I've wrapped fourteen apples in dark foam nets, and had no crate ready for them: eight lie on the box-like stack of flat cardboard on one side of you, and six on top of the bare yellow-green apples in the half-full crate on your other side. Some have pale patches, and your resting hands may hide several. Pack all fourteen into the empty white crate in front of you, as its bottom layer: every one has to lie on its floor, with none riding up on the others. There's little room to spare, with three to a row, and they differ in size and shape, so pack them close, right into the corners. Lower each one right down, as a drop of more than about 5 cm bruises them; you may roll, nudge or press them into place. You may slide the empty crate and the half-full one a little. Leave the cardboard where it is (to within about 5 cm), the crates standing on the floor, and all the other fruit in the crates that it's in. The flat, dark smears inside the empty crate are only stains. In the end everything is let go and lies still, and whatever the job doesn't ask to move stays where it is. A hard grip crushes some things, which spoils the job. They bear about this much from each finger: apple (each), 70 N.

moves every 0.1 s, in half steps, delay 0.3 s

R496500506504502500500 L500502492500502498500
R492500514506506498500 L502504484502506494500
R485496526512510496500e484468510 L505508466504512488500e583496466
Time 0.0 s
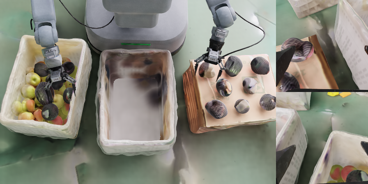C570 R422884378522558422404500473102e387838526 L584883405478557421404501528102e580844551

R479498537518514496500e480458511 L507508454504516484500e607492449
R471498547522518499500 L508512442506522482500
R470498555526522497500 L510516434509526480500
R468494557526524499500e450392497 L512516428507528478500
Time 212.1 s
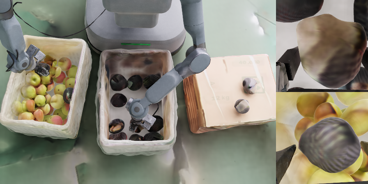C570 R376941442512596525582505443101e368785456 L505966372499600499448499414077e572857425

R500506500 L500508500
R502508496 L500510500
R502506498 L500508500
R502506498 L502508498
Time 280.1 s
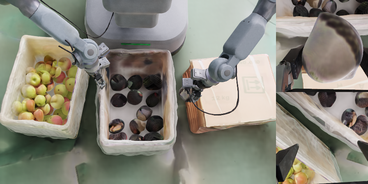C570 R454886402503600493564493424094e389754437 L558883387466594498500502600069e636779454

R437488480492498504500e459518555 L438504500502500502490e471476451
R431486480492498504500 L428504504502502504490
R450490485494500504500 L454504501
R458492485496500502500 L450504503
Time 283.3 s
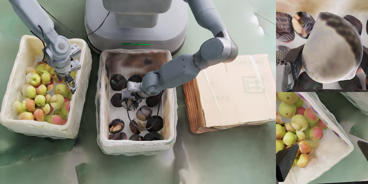C570 R423880393495598481568489428094e373759463 L492928389461592498498502600069e582793400

L500556500
L498546498
L498544498
L500542500
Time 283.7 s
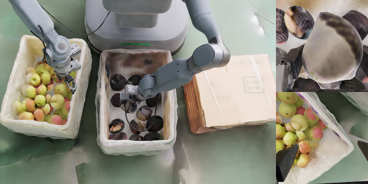C570 R423880393495598481568489428094e373759463 L490940390463593497497502600069e577802399

L502534498
L502528496500500498490
L502522498
L500518500
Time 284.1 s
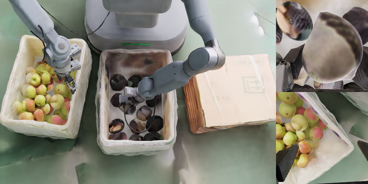C570 R423880393495598481568489428094e373759463 L489948390464593496497503600069e574807399

L502516500
L502516500
L502516500
L502516500498500498490
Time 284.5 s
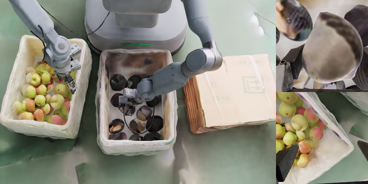C570 R423880393495598481568489428094e373759463 L489951390464593496497503600069e572810399

L502514500e486502498
L502508500
L504504498
L504502494
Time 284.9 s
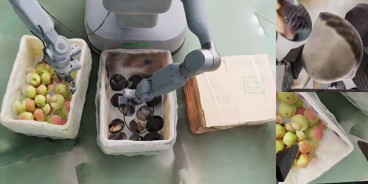C570 R423880393495598481568489428094e373759463 L488954390465593496497503600069e571812399

L504502496
L504502496
hold
hold
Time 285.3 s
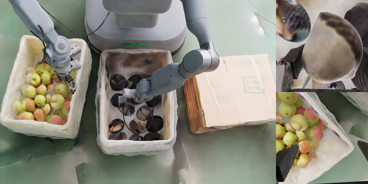C570 R423880393495598481568489428094e373759463 L489954390465594496497503600069e570812399

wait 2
L502504500
L500508500
L500512502
L500512504
L500512504
L498510502
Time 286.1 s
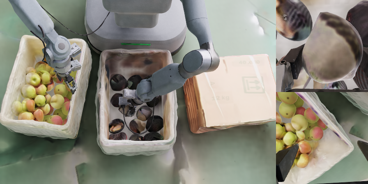C570 R423880393495598481568489428094e373759463 L489956389465594495497504600069e570812399

L498510504
L498510504
L500512504
L498510504
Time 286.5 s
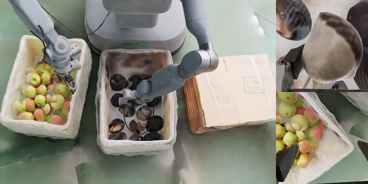C570 R423880393495598481568489428094e373759463 L489957389465594495496504600069e569814399

L498510504
L498512504
L500514504
L500510504
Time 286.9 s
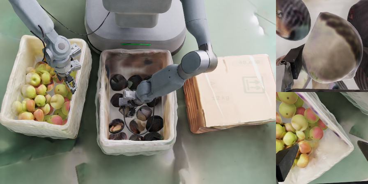C570 R423880393495598481568489428094e373759463 L489959389465594495496504600069e569815399

L498508504
L496510502
L498512504
L500512504
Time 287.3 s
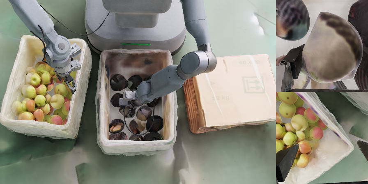C570 R423880393495598481568489428094e373759463 L489961389465594495496504600069e568817400

L500514504
L498512504e486504500
L498512504e486504500
L498512502
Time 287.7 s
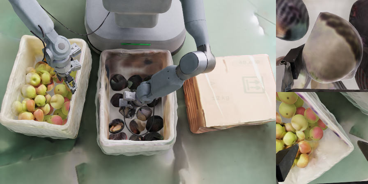C570 R423880393495598481568489428094e373759463 L489963389465594495496504600069e567818400

L500512500
L500514504
L498514504
L498512502
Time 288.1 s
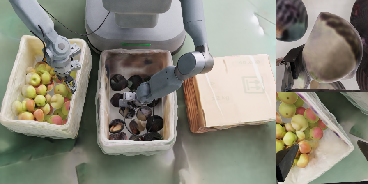C570 R423880393495598481568489428094e373759463 L489965389465594495497504600069e566819400

L498512502
L500512502
L500512504
L498510504
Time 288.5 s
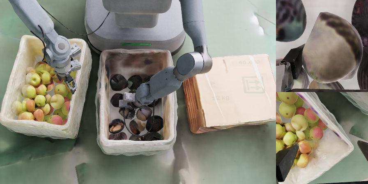C570 R423880393495598481568489428094e373759463 L489968389465594495496504600069e565821401

L498510504
L498512504
L500512504
L498512504
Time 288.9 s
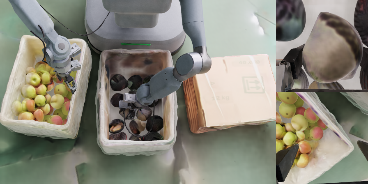C570 R423880393495598481568489428094e373759463 L489969389465594495496504600069e564823401

L498512504
L500500500
L500500500
hold
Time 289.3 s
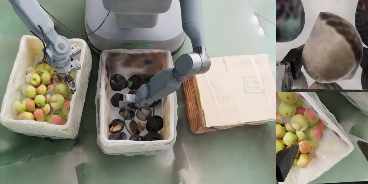C570 R423880393495598481568489428094e373759463 L489971389465593496497503600070e564824401

hold
hold
L502502500500500500514
L500502500500500500510
L502502500500500500508
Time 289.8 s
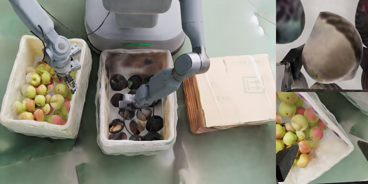C570 R423880393495598481568489428094e373759463 L489971389465593496497503600070e563823401

hold
hold
hold
hold
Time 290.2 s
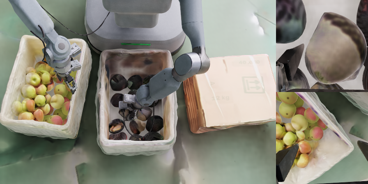C570 R423880393495598481568489428094e373759463 L489971389465593496497504600078e563823401

L504476502
L508454502
L510416500
L510390502
L504374502
L498374504
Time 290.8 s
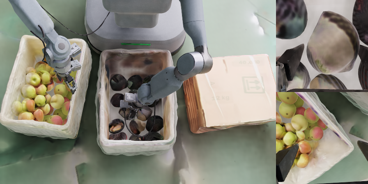C570 R423880393495598481568489428094e373759463 L491965389465594496497503600078e566818400

L492374504500502504500e554420505
L492376502e556426512
L492376502
L490374504
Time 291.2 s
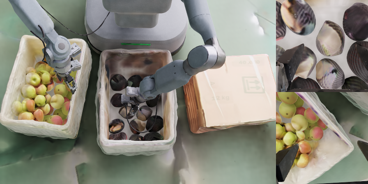C570 R423880393495598481568489428094e373759463 L492939389465593495497504600078e576798399

L494384502
L496396502
L500410502498502496500
L504414500496504492500e484410518
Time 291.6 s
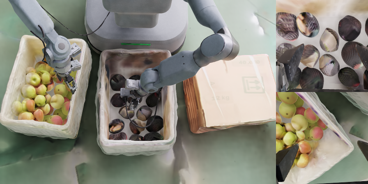C570 R423880393495598481568489428094e373759463 L492918389464593496497503600078e583785401

L524418503494506490500e485398526
L550422501490506486500
L568448506492504488500
L568466510494504492500e511430540
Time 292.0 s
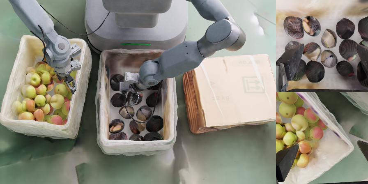C570 R423880393495598481568489428094e373759463 L493900389467594495498505600078e585770405

L574478510496504492500e505430540
L548484505496502492500
L548488505496502494500
L560486508496502494500
